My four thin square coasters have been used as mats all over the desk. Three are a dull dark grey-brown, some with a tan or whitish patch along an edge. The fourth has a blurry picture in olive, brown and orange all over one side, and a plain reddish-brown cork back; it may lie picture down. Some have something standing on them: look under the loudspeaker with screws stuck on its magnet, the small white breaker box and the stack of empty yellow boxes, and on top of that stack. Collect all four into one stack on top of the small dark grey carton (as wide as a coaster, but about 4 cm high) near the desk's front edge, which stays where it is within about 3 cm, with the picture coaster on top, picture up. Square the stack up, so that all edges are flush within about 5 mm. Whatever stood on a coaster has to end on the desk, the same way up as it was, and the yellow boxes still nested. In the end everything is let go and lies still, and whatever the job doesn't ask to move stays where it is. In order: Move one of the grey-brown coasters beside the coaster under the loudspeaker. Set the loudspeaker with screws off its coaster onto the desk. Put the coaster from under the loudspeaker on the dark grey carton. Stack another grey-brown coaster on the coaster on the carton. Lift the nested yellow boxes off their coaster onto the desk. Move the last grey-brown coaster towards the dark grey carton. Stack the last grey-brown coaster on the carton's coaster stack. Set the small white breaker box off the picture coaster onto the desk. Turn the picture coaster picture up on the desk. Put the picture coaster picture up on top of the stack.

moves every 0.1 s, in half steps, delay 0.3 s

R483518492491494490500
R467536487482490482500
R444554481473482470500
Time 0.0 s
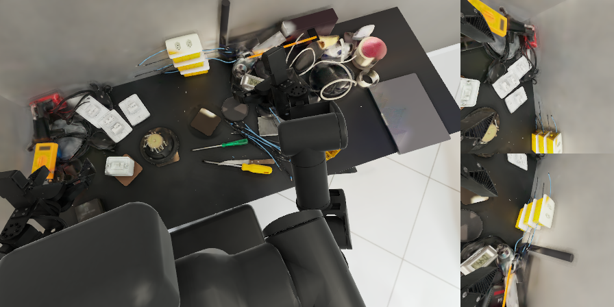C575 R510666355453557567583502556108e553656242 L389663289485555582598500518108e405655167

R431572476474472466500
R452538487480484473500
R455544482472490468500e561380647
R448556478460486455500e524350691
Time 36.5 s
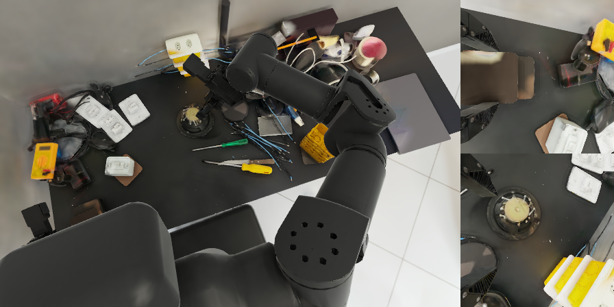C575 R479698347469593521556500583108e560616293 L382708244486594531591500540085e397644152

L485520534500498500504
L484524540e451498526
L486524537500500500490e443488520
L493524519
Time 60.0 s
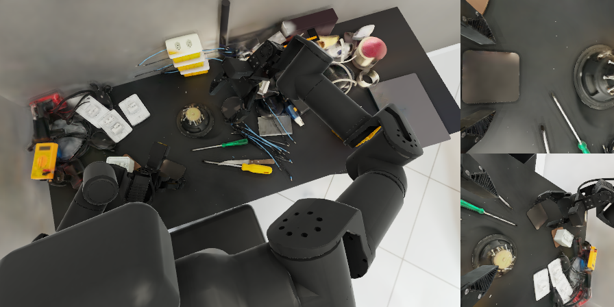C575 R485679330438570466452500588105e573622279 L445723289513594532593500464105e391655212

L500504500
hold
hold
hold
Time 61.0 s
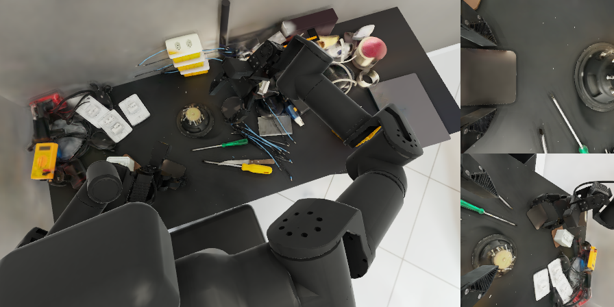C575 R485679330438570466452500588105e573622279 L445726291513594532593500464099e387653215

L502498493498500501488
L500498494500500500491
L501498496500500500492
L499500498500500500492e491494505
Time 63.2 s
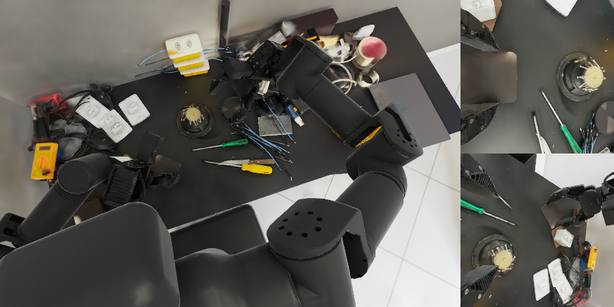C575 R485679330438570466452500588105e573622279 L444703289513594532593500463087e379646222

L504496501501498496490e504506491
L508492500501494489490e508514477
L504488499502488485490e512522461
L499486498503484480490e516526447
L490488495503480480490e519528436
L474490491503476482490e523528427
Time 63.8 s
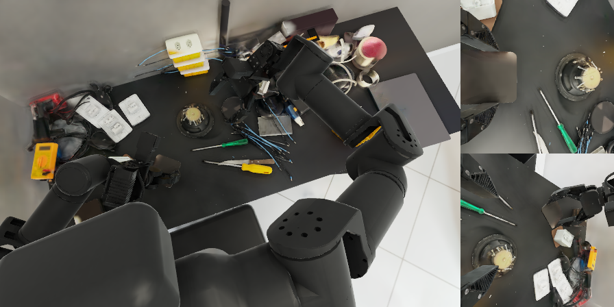C575 R485679330438570466452500588105e573622279 L445701289516593533594496466087e380647219

L460496484501472483490e524526416
L440502478500468485490e525522407
L422510466499466490490e528516400
L406518454498464494490e528508394
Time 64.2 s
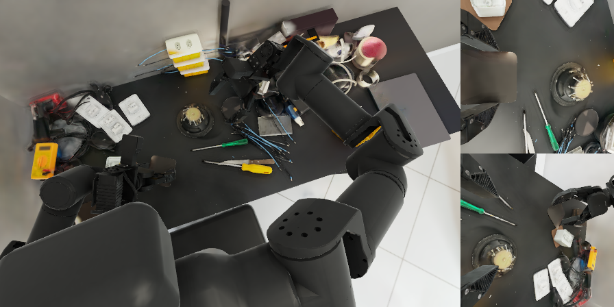C575 R485679330438570466452500588105e573622279 L442699289522590538597485480087e384653206

L393524439496462499490e527498392
L382526424493464504490e528490394
L380526410490466509490e527482399
L380524401489468512490e524474404
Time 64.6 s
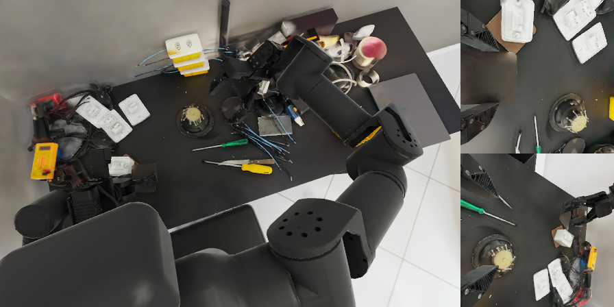C575 R485679330438570466452500588105e573622279 L425701282518588543598479504087e389655186

L387520397489474513490e522468410
L395514397488476516490e521466421
L410508403487480514490e518466432
L428504417489486513490e514470446
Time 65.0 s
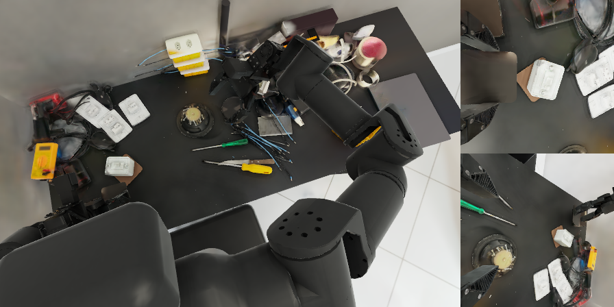C575 R485679330438570466452500588105e573622279 L401706265502591540595486527087e394651167

L446500436493490510490e510476462
L470498461495494506490e506486477
L487500483e502494493
L496500495
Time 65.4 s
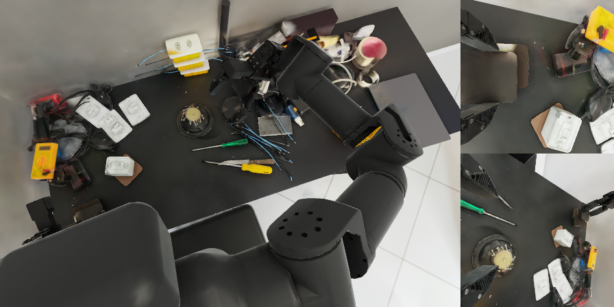C575 R485679330438570466452500588105e573622279 L384707247488594533592498539087e397645154

hold
hold
hold
L490510515
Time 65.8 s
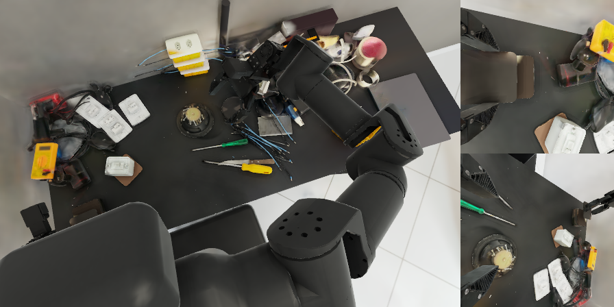C575 R485679330438570466452500588105e573622279 L382707244486594532591500541087e397644152

L485520534
L483524540e448496528
L484524538e440488522
L491524519
L498522509
L501512504e486492502
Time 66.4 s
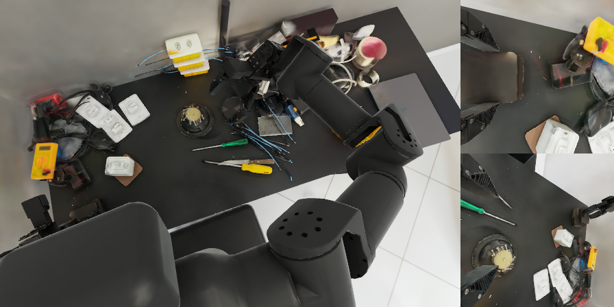C575 R485679330438570466452500588105e573622279 L379710250486594532591500542087e392644156

L501504502e485492500
hold
L501504498
L501502498
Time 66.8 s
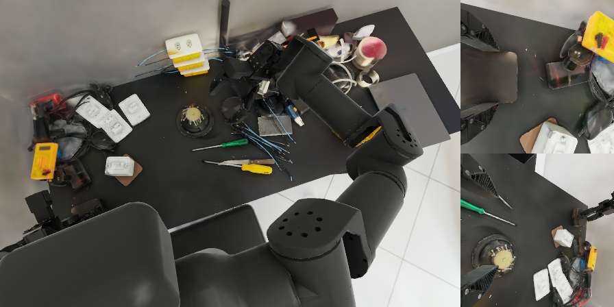C575 R485679330438570466452500588105e573622279 L378713253486594532591500541087e388643158

hold
hold
hold
L500502500500500500519
L500500500500500500519
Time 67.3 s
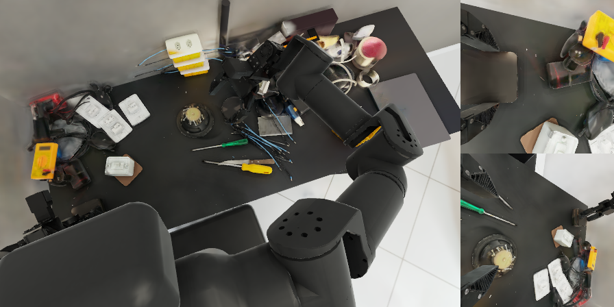C575 R485679330438570466452500588105e573622279 L378713252486594532591500541087e387643158

L500500500500500500515
L500500500500500500507
hold
hold
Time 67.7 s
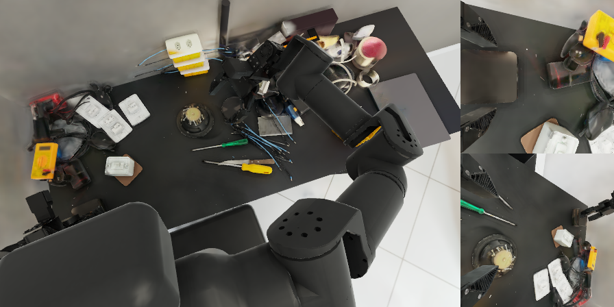C575 R485679330438570466452500588105e573622279 L378713252486594532591500541101e387643158

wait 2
L505476503510500505500
L510454505522500510500
L532438526524502510500
L548432542521502508500
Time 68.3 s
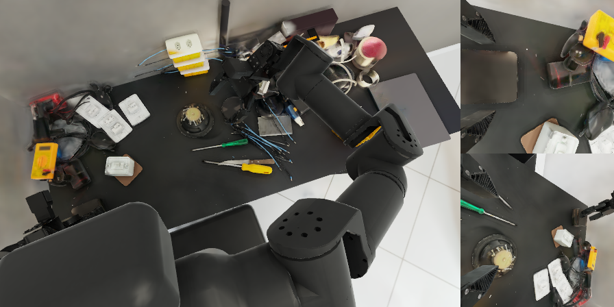C575 R485679330438570466452500588105e573622279 L378713252485593533591500541105e388643157

L556456586516520504500
L557482613511538501500
L547494626509542502500
L549496625507540502500
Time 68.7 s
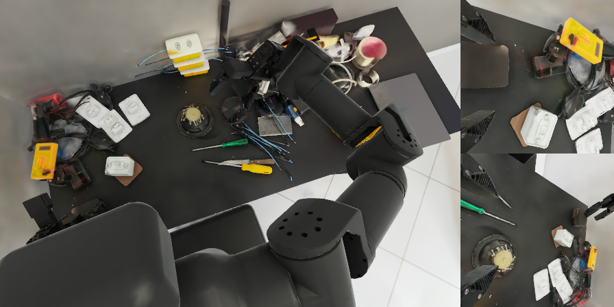C575 R485679330438570466452500588105e573622279 L384702259480587546592500538105e391642154

L543506613505532503500
L540516601504526501500e462504598
L527530563502514499500e473498558
L511538532
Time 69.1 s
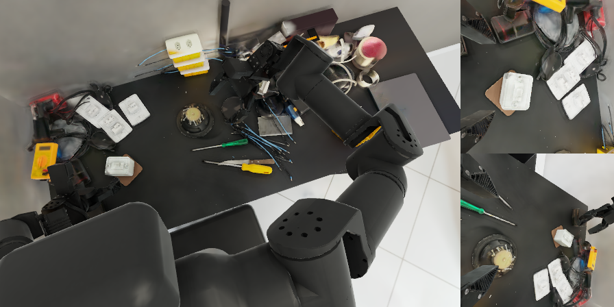C575 R485679330438570466452500588105e573622279 L395701283494584554599500512105e382648173

L507526509
L505508503
hold
hold
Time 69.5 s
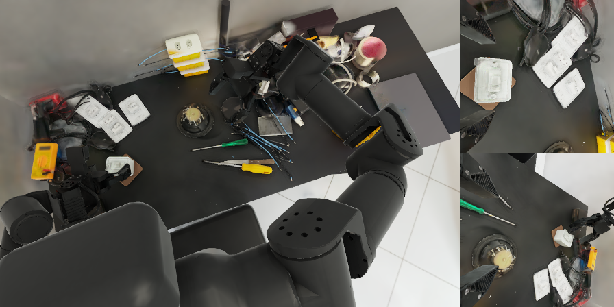C575 R485679330438570466452500588105e573622279 L399707294498583555600500503105e378649185

hold
L503516503502504499500
L506532505502508499500
L503542497
L503538497
L501522498498500501462
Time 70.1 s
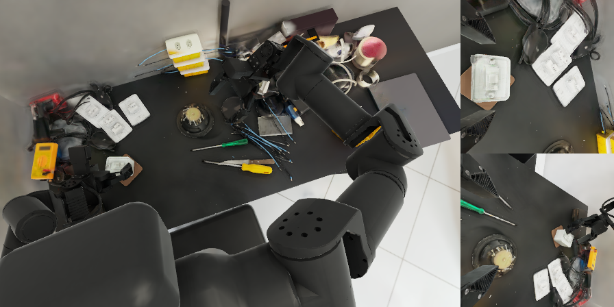C575 R485679330438570466452500588105e573622279 L399710295500582557600499501105e377649185

L501508498498500501462
L500502500500500500468
L499502498500500500484
L501502498500500500487
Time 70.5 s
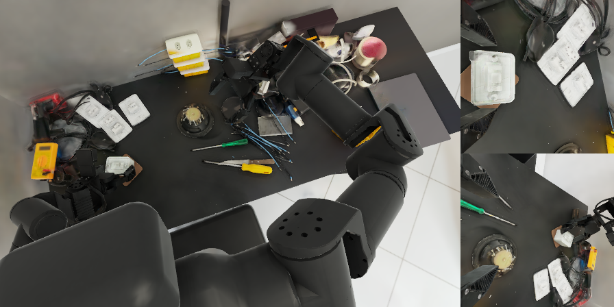C575 R485679330438570466452500588105e573622279 L400715295500583556600500500092e377648185

L501502498498500501487
L501502498498500501487
hold
hold
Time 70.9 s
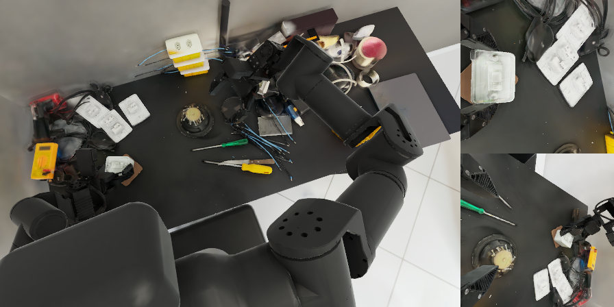C575 R485679330438570466452500588105e573622279 L400715295500583556600500500081e377648185

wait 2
L506478505
L509454510
L528454548
L544466579506500500490
